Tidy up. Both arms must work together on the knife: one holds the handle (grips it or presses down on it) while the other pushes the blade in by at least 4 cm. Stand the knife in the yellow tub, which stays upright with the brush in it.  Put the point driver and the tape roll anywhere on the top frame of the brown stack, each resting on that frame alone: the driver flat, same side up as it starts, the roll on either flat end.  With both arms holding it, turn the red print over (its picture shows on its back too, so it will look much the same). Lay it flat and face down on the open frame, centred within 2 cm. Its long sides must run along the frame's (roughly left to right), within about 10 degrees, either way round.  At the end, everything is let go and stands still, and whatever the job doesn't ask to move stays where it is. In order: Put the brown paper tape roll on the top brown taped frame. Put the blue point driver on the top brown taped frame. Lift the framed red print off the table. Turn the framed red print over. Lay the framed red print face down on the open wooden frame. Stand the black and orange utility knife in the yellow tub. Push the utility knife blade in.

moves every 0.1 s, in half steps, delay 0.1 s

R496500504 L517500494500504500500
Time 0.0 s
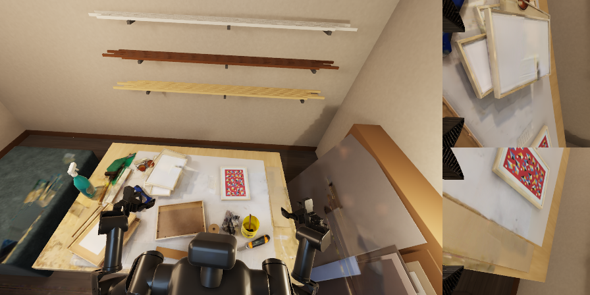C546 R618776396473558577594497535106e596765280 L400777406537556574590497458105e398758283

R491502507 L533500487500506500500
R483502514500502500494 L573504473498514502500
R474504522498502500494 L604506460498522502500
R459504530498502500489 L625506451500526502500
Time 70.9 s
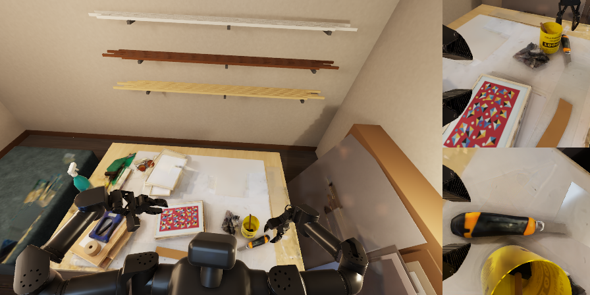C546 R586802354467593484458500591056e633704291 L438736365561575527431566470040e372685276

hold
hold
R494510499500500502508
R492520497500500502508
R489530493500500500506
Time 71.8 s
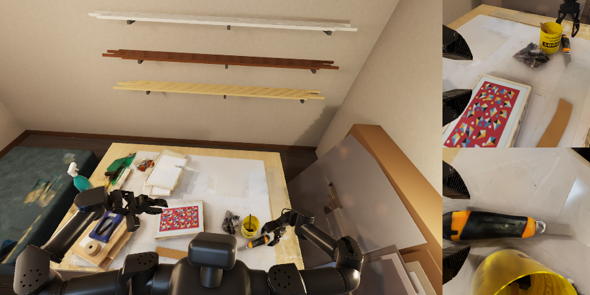C546 R583809353467593485458500591063e632706294 L438736365561575527431566470040e372685276

R498506498498500500460
R498502498500500500460
R498502498500500500460
R498502498500500502460
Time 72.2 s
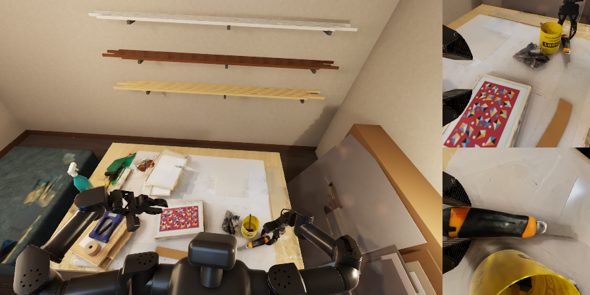C546 R583810353467593485458500591043e632706295 L438736365561575527431566470040e372685276

R498502498500498502460
hold
hold
hold
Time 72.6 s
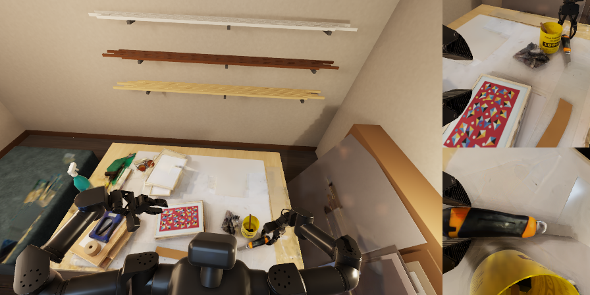C546 R583810353467593485458500591043e632706294 L438736365561575527431566470040e372685276

hold
R502492498 L508504499
R506482499 L516508500
R518456502 L536518497500504500500
R525432508 L553526495500508500500
R537404514 L573536491498510500490
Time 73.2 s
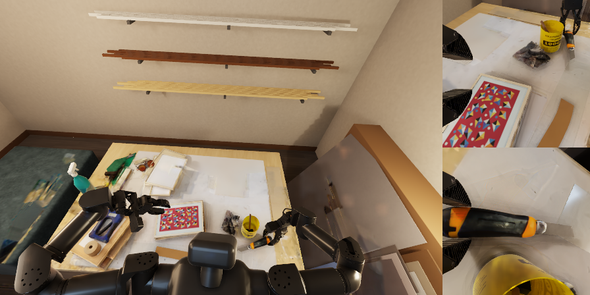C546 R585805351467593483458502591043e633705292 L442739365560575527430566471040e372686277

R543388514 L583542492498510500490
R538374522 L589546488498512500488
R528368525 L591546488498512500492
R486390539526502500490 L591546488498512500490
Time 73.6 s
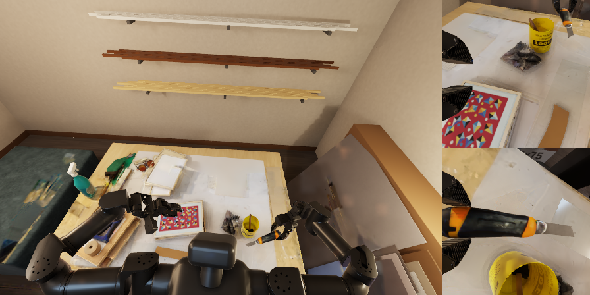C546 R594780353467593482457502590043e634701282 L460748365561576522428565475027e371694288

R451416548548506499490 L591546488498512500493
R415434544554504499490 L591546488498510500490
R397444549556504499490 L592546487498510500493
R391450546554502499490 L592546487498512500490
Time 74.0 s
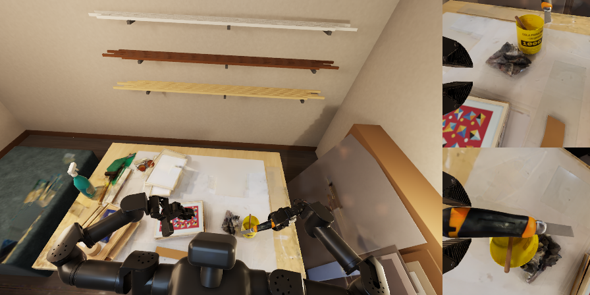C546 R582768363468594514462474589043e635700274 L475757365561577519426564479018e373705299

R394452542552502501490 L592546487498512500493
R411460532542500500490 L589544488498512500493
R428470521534500499490 L587544488498512500500
R450480515522500500490 L573538493498508500500
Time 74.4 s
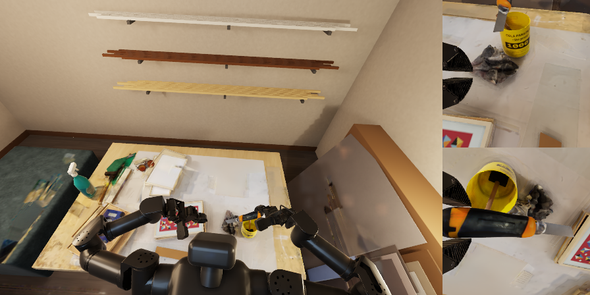C546 R564759372470583547465445575043e635700272 L493766363562578514424563485007e380718313

R465488505512498501490 L561532492498506500500
R485492507506498501490 L541522494498504500496
R494496501 L527514494
L512506499
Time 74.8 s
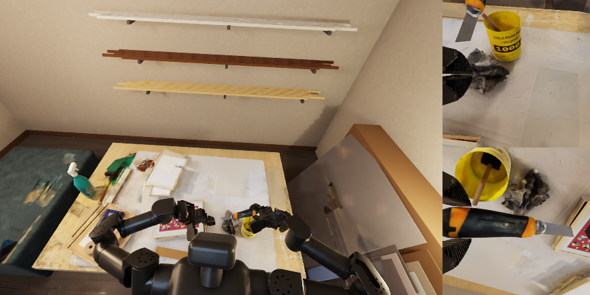C546 R558758373469579553465439571043e635700275 L504772362562578511423563487000e387726320

L506502497
hold
hold
hold
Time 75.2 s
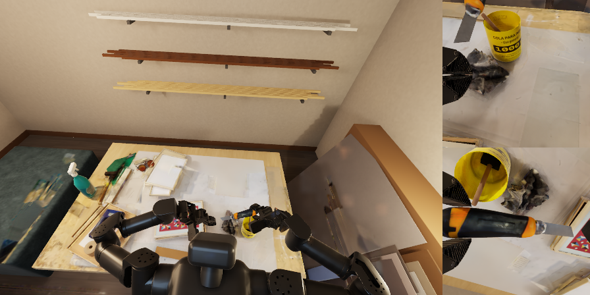C546 R558757373469579553465439571043e635700275 L504773362562578511423563487000e388727321

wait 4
L508496505500502502500
L515492509500504502500
L527486517502504502500
L532484519502504502500
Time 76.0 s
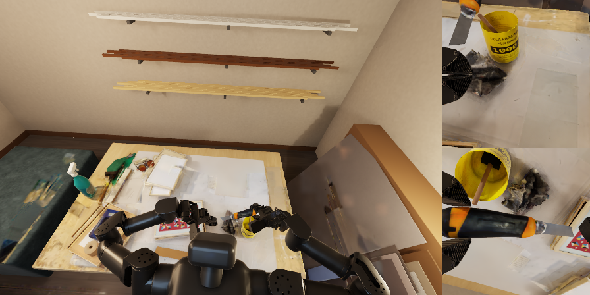C546 R558757374469579553465439571043e635700275 L507772362561579509422562488000e390728324

L535486515
L533488513
L535488509
R496500498 L535486507
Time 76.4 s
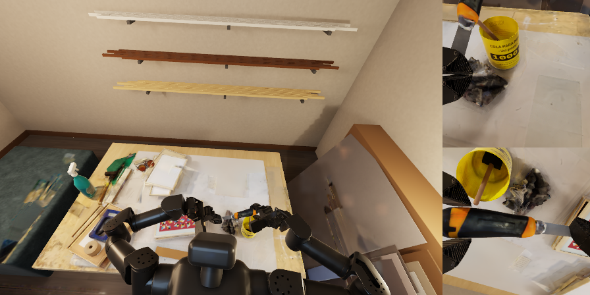C546 R558757374469579553465439571043e635700275 L513771365560580508421561489000e396730329

R496500498 L535486507
R496500498 L537486508
R496500498 L531488507
L525488508
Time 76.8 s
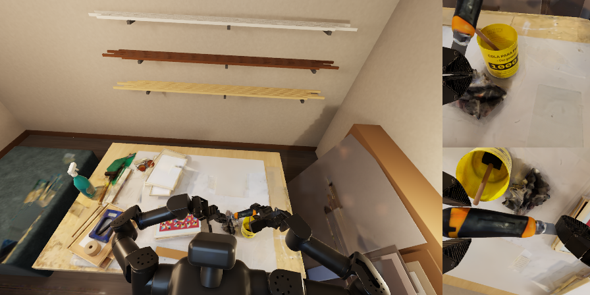C546 R558757374469579553465439571043e635700275 L520770365560579508421561489000e402732333

L515492507
L507494507
L501494506
L502494504
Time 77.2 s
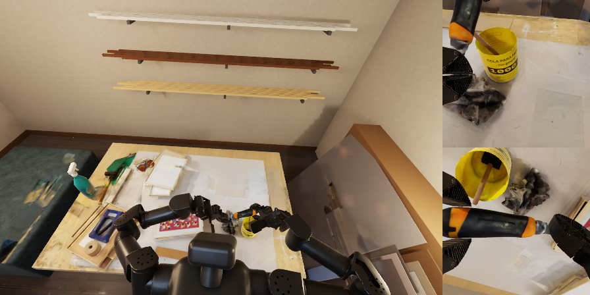C546 R558757374469579553465438570043e635700275 L522769366560579508421561489000e404733335

L502494504
L501494506
L502494504
L502494504
L502496502
hold
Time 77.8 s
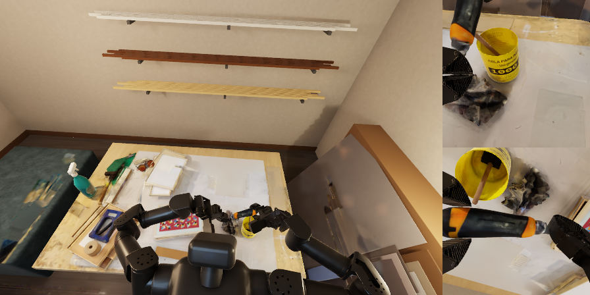C546 R558757374469579553465438570043e635700275 L522769366560579508421561490000e402732334

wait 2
L486496499
L470492497
R502496502506496497490 L432486498498494500514
R502492504511492495490 L403480501496488498509
R500484500519480492490 L388478516493472491537
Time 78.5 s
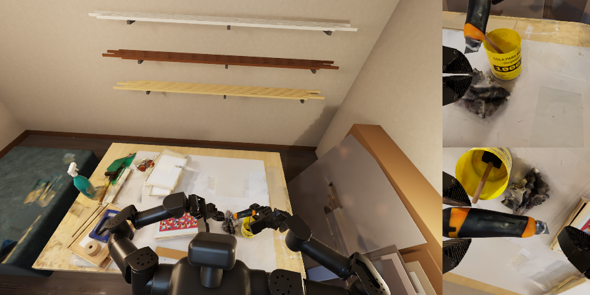C546 R557756373468578554462437568043e635700273 L514765367562578510423563487005e396728329

R500478500529470487490 L385476525487456485532
R506476503534466483490 L383476529483450484540
R504476502534464483490 L383476527483452486539
R506476503536464483490 L389480526485456487540
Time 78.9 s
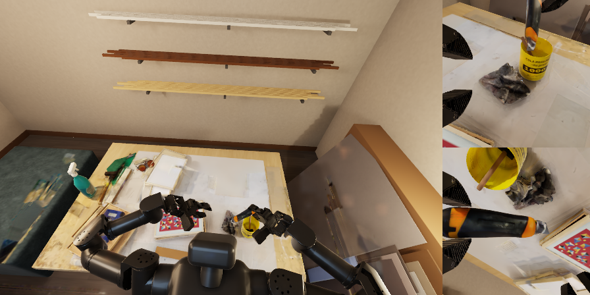C546 R555752373461569562441430541043e634700266 L491758373566571523440569460049e379716311

R506476503536464483490 L397482525487458487540
R506478503536464483490 L426492515489470493536
R506478505536464481490 L453500506492482497524
R506480505536464481490 L480506498496494500512
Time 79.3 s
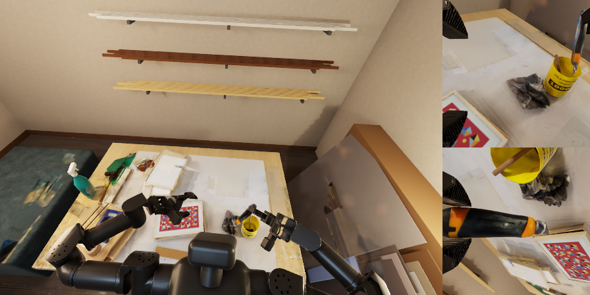C546 R553747372449556565424435497043e633700260 L473752379565566537461571441102e372702296

R506478505538464483490 L493510493
R506482505536464483490 L497510492
R504484504536464483490 L497510492
R504484504538464483490 L497510494
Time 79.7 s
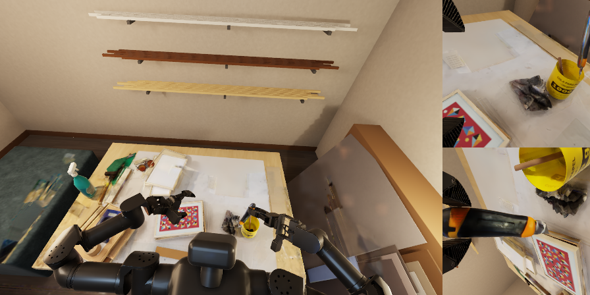C546 R553744371438547563423449462043e633700259 L472752379565567537461571441106e372701294

R502486502536462483490 L497510494
R502486504536462483490 L499508494
R501486506538464483490 L498506496
R500490502536464485490 L498504498
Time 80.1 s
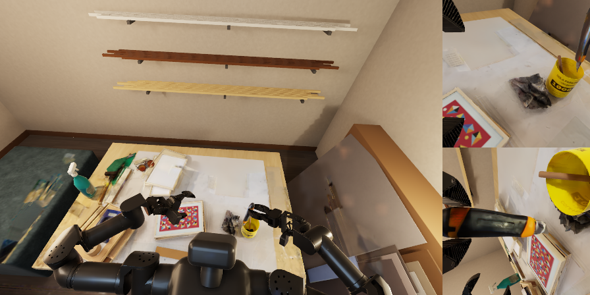C546 R552741370425539553436477426043e633701261 L472753378565567536461570440106e372701294

R498494502536462485490
R500496502534464485490
R500498500532466485490
R502498502521476490490
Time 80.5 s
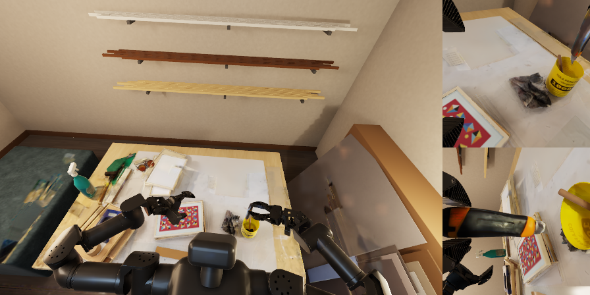C546 R551740370417537541456502410043e634701264 L472753378565567536460570440106e372701294

R502498504513486495490
R502498504506494499490
hold
hold
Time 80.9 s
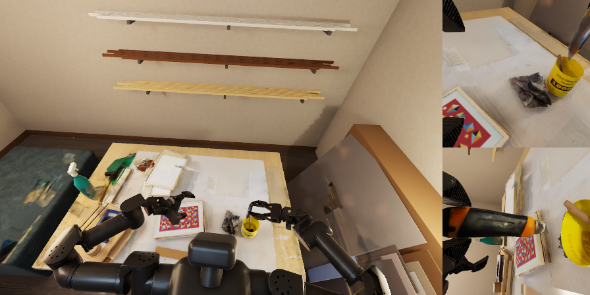C546 R551740370415537536465511407043e634701266 L472753378565567536460570440106e372701294

R504498502
R504498502
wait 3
R502510498
R504520496
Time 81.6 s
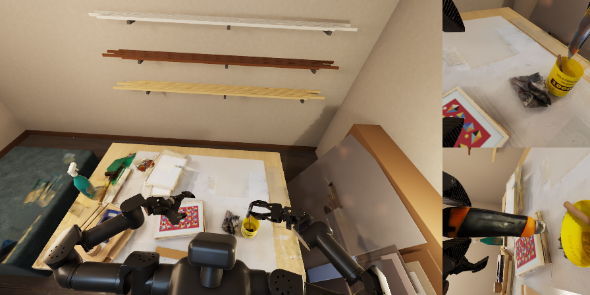C546 R551740370414537536465511407043e634701267 L472753378565568536460570440106e372701294

R509546495
R509562495500502500490
R504578496
R502582498
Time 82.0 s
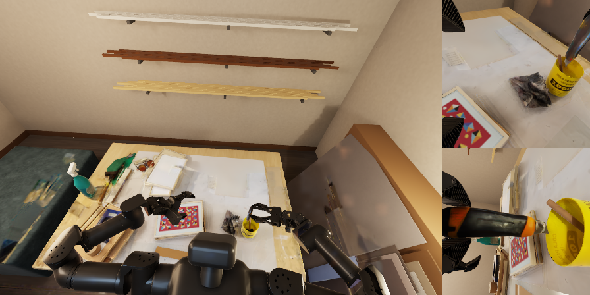C546 R552751369415536537465512407043e634702268 L472753378565568536460570440106e372701294

R500586498
R500586498
R500576496
R500566498
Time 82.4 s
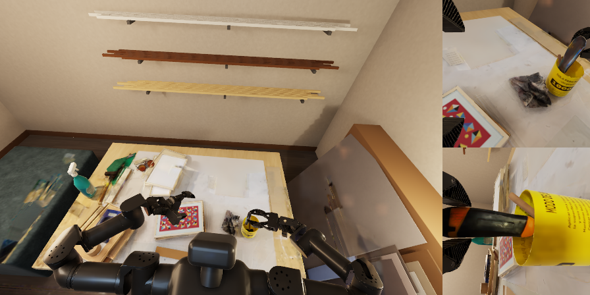C546 R552766369414536537465511407043e635703274 L472753378565568536460570440106e372701294

R494546501497502494490
R490532503495500487490
R486514505497498490490
R485508509497500492490
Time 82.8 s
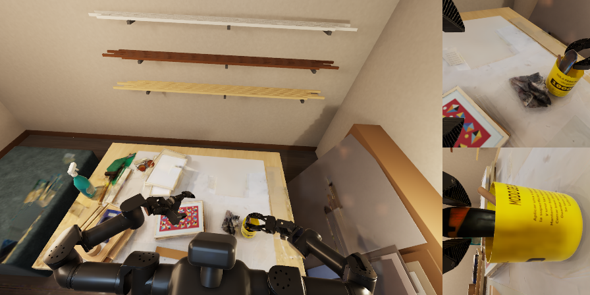C546 R552776369417542536465510407043e635704278 L472753378565568536460570440106e372701294

R489504505498500496529
R494498503500500498529
R498498502500500498526
R500498502502500500511
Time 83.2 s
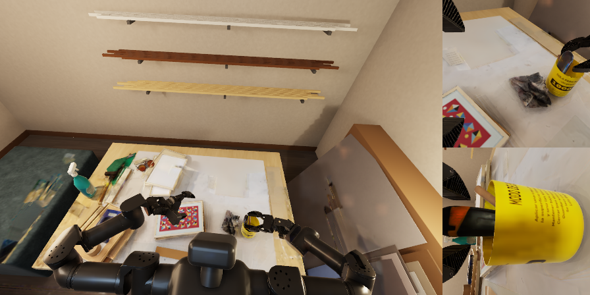C546 R550776370418545535465510407068e635704280 L472753378565568536460570440106e372701294

hold
hold
hold
hold
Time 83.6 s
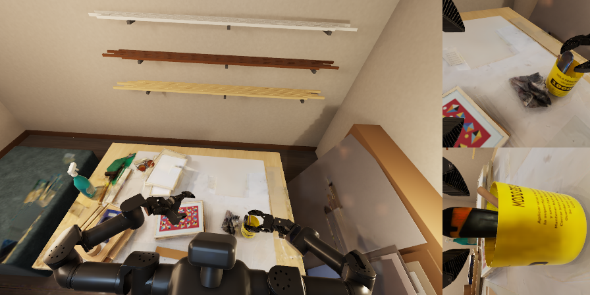C546 R550776370418544536465511407071e635704280 L472753378565568536460570440106e372701294

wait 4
R506496497
R515492493
R531480487
R544470482
R552458481502500500512
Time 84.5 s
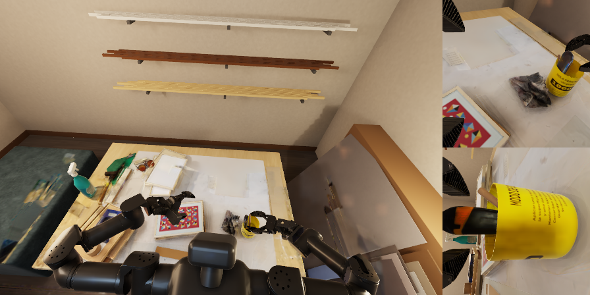C546 R555774368418545535465510407071e635703275 L472753378565568536460570440106e372701294

R554450479502500500512
R550446485502500500525
R543448488500502500520
R529460493502502500519
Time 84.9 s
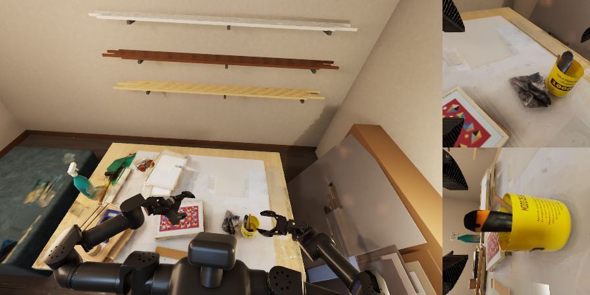C546 R566764363418545535465509407094e634701264 L472753378565568536460570440106e372701294

R516474496502500500511
R504486496500498500506
R500492500
R498496500
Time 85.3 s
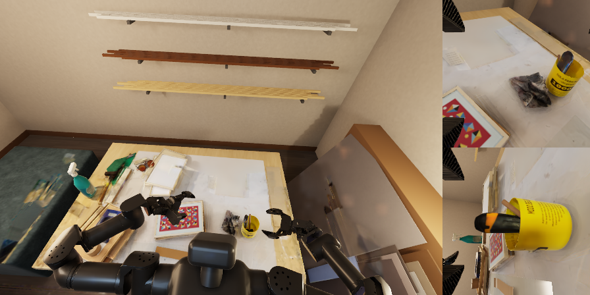C546 R568761362418545535465510407105e633701261 L472753378565568536460570440106e372701294

R498496500
R498496500
hold
hold
hold
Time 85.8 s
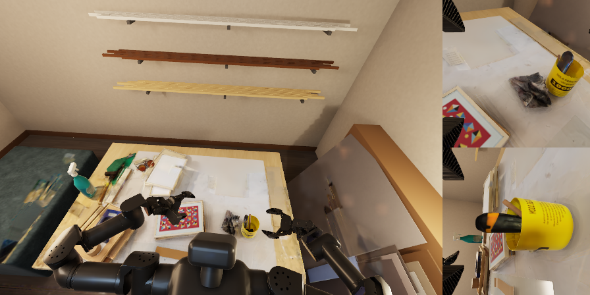C546 R568761362418545535465510407105e633701261 L472753378565568536460570440106e372701294

hold
hold
hold
hold
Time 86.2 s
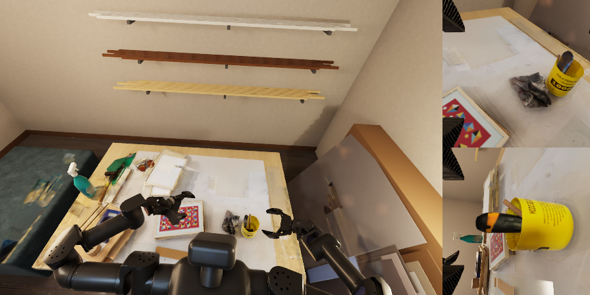C546 R568761362418545535465510407105e633701260 L472753378565568536460570440106e372701294

hold
hold
hold
hold
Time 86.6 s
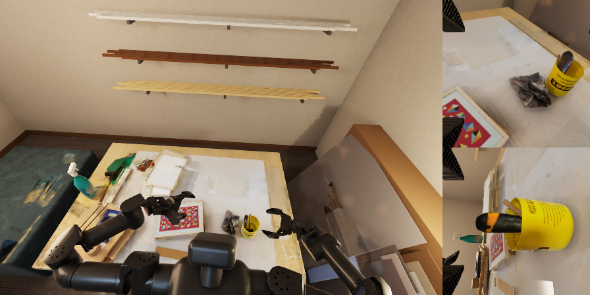C546 R568761362418545535465510407105e633701260 L472753378565568536460570440106e372701294

hold
hold
hold
hold
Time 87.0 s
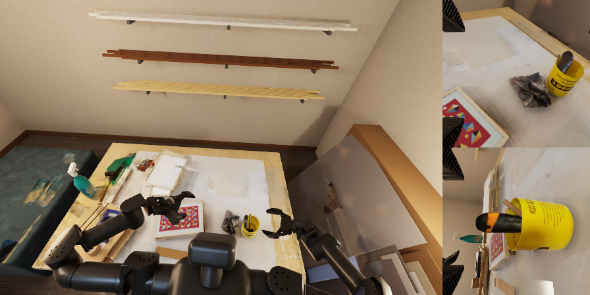C546 R568761362418545535465510407105e633701260 L472753378565568536460570440106e372701294

done
